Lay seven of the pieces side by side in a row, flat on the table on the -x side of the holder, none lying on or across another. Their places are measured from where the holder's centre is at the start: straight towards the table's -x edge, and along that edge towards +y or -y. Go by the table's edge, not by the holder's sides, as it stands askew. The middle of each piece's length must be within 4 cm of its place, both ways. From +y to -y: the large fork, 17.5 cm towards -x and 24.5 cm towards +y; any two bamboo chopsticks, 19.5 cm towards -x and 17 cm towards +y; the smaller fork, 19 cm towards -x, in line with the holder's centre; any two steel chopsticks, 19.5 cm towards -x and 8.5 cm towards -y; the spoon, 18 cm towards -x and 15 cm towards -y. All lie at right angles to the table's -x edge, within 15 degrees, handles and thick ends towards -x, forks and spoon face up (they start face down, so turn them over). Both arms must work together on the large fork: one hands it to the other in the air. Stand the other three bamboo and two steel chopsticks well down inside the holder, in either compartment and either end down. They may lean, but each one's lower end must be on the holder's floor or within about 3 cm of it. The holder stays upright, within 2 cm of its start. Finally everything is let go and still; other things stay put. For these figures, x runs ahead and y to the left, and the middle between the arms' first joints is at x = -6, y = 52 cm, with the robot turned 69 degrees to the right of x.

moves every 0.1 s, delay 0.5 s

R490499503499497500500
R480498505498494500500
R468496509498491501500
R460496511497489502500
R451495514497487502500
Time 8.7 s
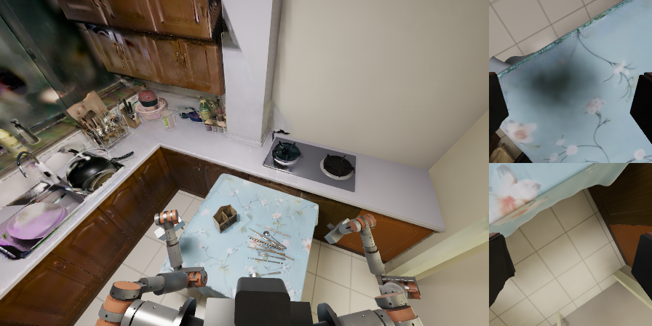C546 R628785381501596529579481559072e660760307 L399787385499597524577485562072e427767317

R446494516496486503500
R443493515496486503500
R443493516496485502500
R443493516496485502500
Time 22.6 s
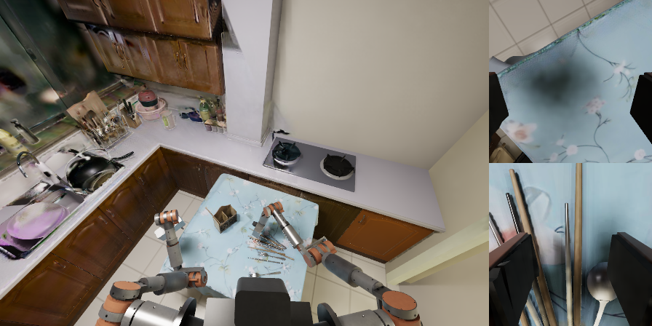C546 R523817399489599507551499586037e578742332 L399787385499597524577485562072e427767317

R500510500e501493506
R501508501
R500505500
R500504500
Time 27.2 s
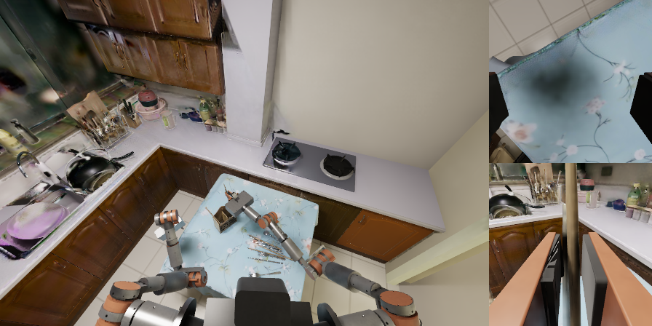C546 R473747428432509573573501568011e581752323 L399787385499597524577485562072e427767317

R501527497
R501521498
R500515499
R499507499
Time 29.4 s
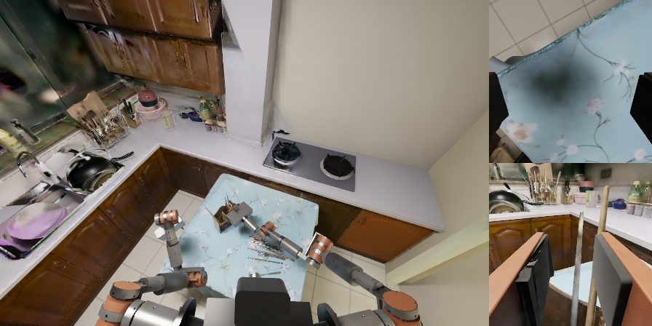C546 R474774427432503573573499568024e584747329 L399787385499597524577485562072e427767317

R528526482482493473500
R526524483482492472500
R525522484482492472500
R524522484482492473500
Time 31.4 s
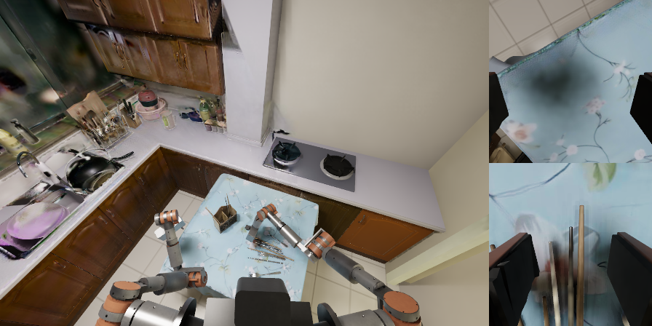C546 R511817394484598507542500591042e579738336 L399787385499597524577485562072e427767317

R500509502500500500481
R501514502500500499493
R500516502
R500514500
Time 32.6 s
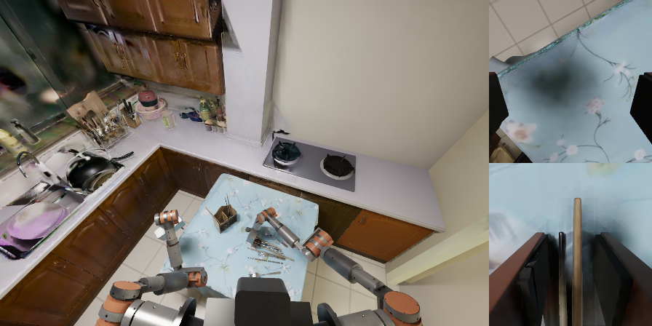C546 R512827395485599507543500590024e575735336 L399787385499597524577485562072e427767317

R500501500500501500483
R500499499500500500495e503501501
hold
hold
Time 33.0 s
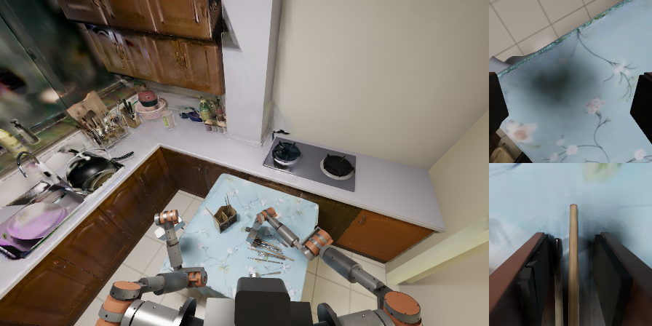C546 R511827396485599508542499591024e574733336 L399787385499597524577485562072e427767317

hold
hold
hold
hold
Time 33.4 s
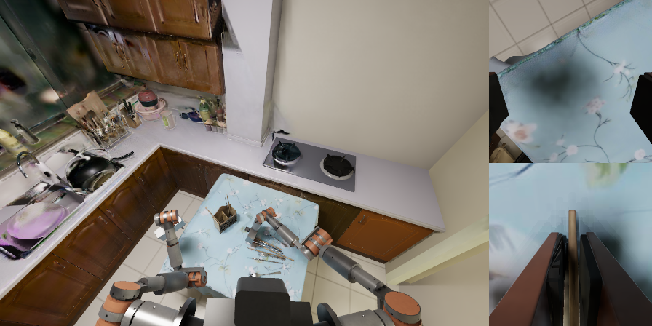C546 R511827396484598508543500590009e574733336 L399787385499597524577485562072e427767317

hold
R500491500
R499482501
R496472505502501503500
R492464506503501505500
R486457511506502509500
R479450517509503513500
R478447518511504516500
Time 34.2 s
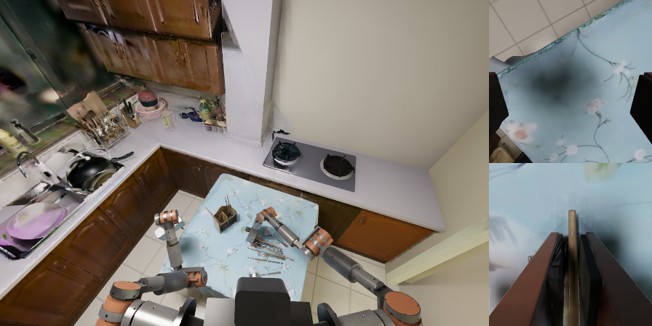C546 R511825395485599507543500590009e576734337 L399787385499597524577485562072e427767317

R478445518512504518500
R479444517512504519500
R480443516512505519500
R480442514513505520500
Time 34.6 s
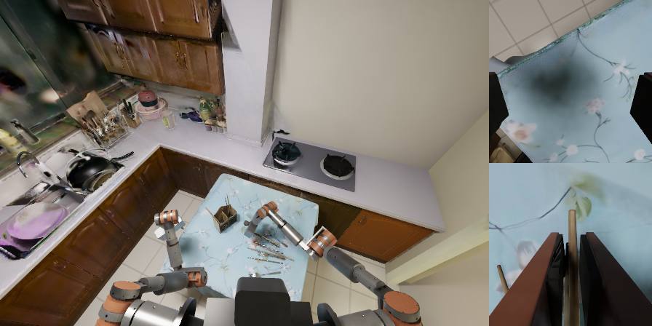C546 R506808400475596515546498589009e582738337 L399787385499597524577485562072e427767317

R480441513514505521500
R475447514513505521500
R470452515513505520500
R468456513512505519500
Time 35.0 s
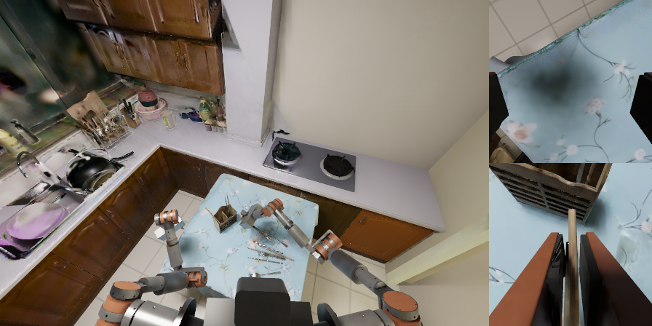C546 R496784408453582534552494585009e589744336 L399787385499597524577485562072e427767317

R467459512512505519500
R468463510512505519500
R469468508511504519500e484498492
R474487515511504518500e491492502
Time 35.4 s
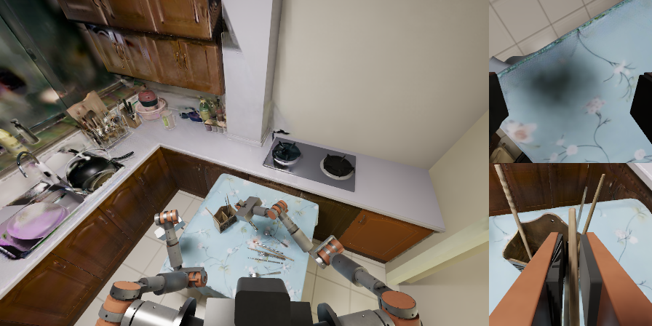C546 R486760415435554553560494579009e591749332 L399787385499597524577485562072e427767317

R478505522511504516500
R489531512506502508500
R498547502502500502500
R501547498
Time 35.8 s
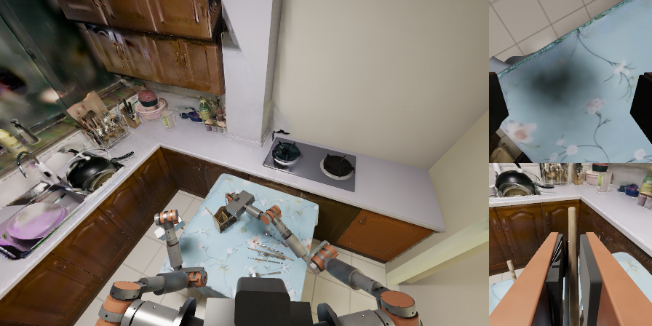C546 R473742421429522567568497573009e583750327 L399787385499597524577485562072e427767317

R502544498
R502534498
R501528497
R501522498
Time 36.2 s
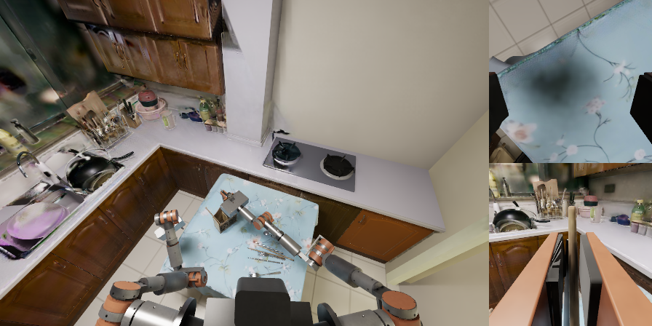C546 R466747427430500571571500570009e581746330 L399787385499597524577485562072e427767317

R500516498
R499507499
R499502500
R500500500500500500513
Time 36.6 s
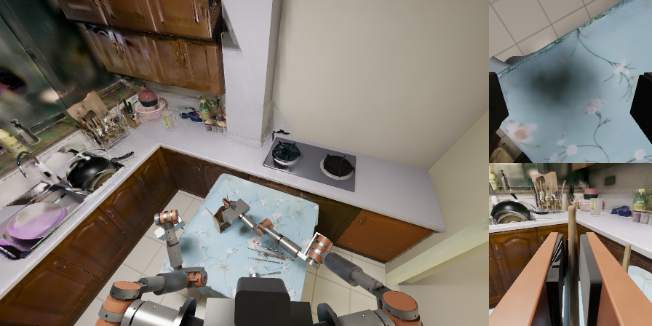C546 R468765426430500571571501570009e581744331 L399787385499597524577485562072e427767317

R500500500500500500513
R500500500499500500505
hold
hold
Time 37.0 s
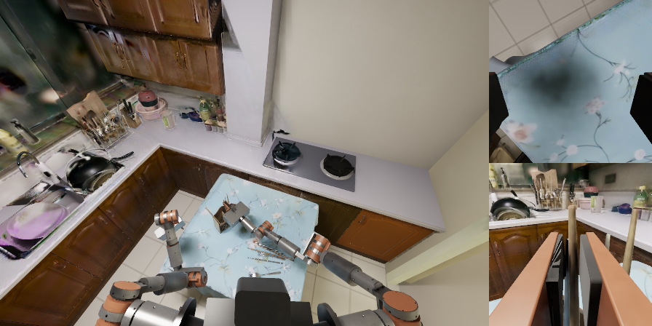C546 R468770426430500571571501570009e579743331 L399787385499597524577485562072e427767317

hold
hold
hold
hold
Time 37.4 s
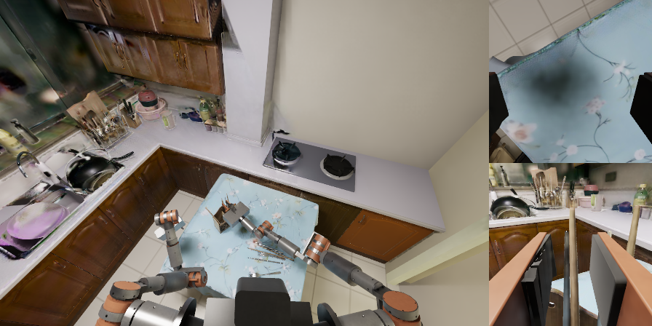C546 R468771426430501571571501570021e578743331 L399787385499597524577485562072e427767317

hold
R507500493 L508501498502498504460
R514500486 L515501497505497508460
R526506480499500499500 L527503493507496512480
R533507476498500497500 L534504490509493516500e512517448
R543515476493499491500 L547506486514493518500e496523434
R550522478488498486500 L554507485519494520500
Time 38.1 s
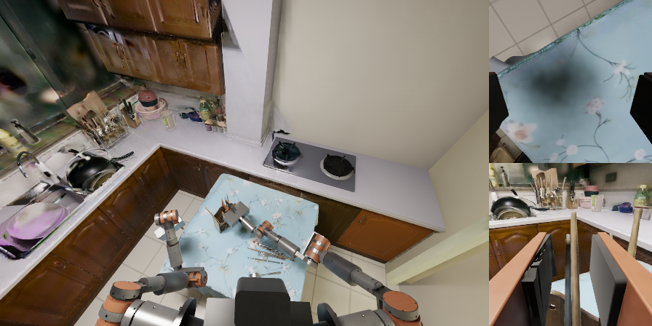C546 R468769425429500571571501571021e580744330 L399787385498597525577486562063e428767315

R555525482486498483521 L556508483524497511500
R556527484485497480521 L555508482527502502500e469513432
R555525485485497480506 L540509483525506493500e443513446
R554524486485497480500 L529507487524511488500
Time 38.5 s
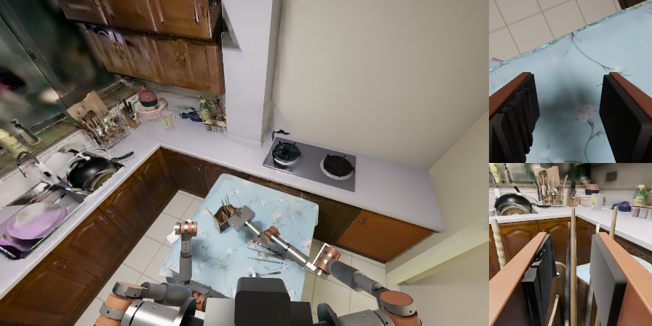C546 R478771416429506570570499571021e594758322 L411787383476590537572491569035e434772298

R554524486485497479500 L520505488521512485500
R554523487486497479500 L517506489518514483500e420495469
R553523487486497480500 L516505489515516481500e416490480
R554523487485496480500 L517504489513519481500
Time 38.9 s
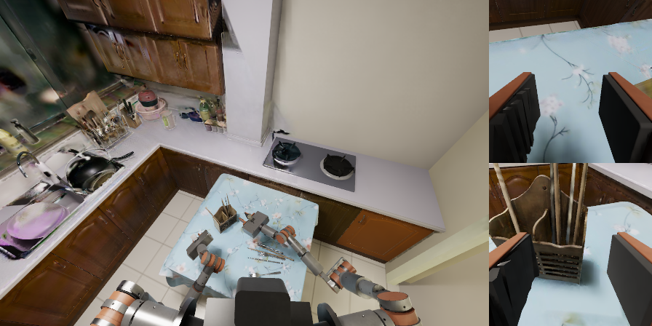C546 R500783406432540561566498575042e608767313 L432789377467567566570470565034e424778270

R552522487485496480500 L518503489508520480500
R550521488486497481500e504488515 L517503488504521481500
R542520489488497483500e500492510 L517502489500523482500
R536520490490498486500 L515502490496524483500
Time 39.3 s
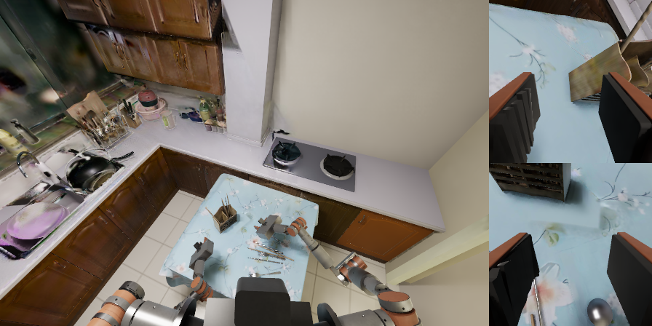C546 R523794399447572544562497578042e619764320 L442791373497548588566435538034e394778255

R523522494494499491500 L513500492494523485500
R513525497496499495500 L512500493494521488500
R506521498498499498500 L511500495495518490500
R502516499 L509500496495516490500
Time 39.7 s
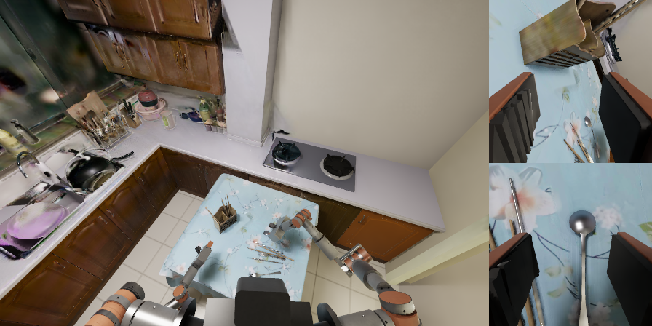C546 R544804391469592523557499582042e624758327 L451790368538533586548413512034e366770254

R500509499 L508499496496513492500
R500503499 L506499498497511494500
L505500498497508495500
L503500500498506496500
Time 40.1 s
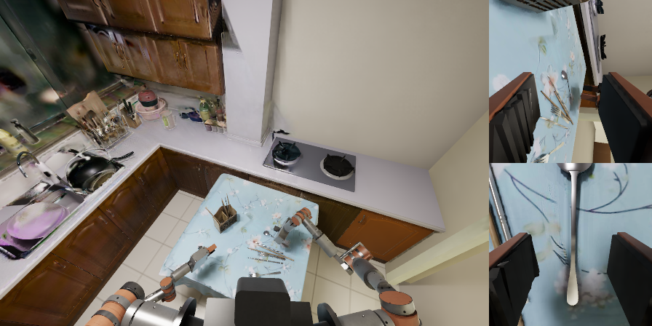C546 R553813389479597514556500583042e625757328 L458790363570528565531405508034e349762264

L502500499499503498500
hold
Le497498504
Le497498504
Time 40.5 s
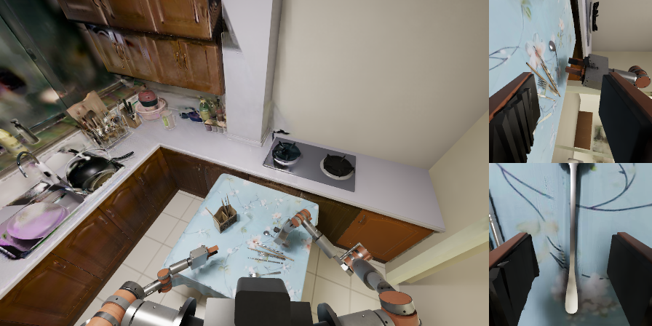C546 R553816389479597513555500583042e625758328 L461790361584523549521403509034e345760272

hold
hold
hold
hold
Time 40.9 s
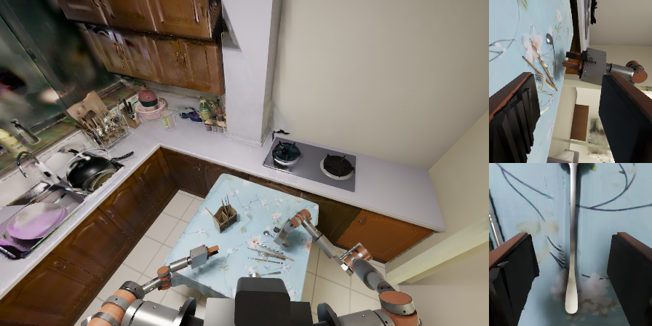C546 R553816389479597513555500583042e625758328 L462790361587521545519402510034e344760274

R500505500500501500474
R500510499500501500474
R500514499500501500491
R500517499
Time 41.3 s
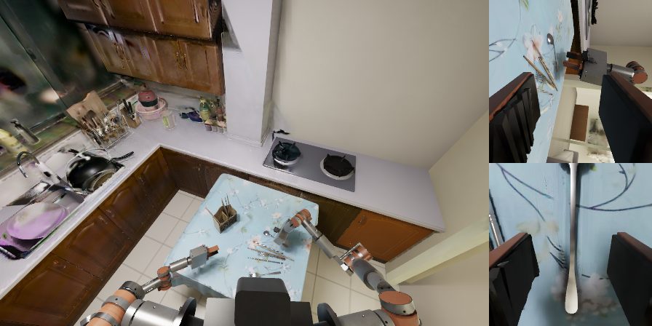C546 R553816389479597513555500583042e625758328 L462791361587522545519402510034e344759275

R500516499
R500513499
R500510499
R500509499
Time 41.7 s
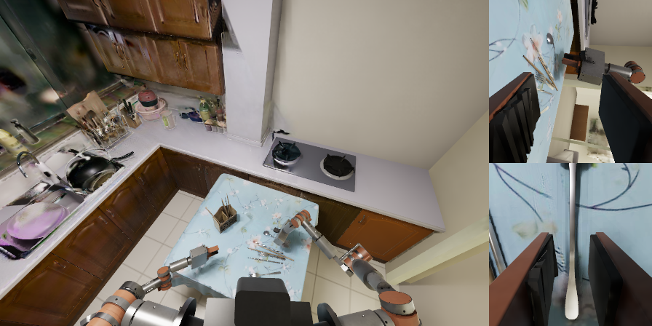C546 R553818389480597514556500583019e624758327 L462791361587522545519402510034e344759275

R500506500
R500504500
R500502500
R500502500
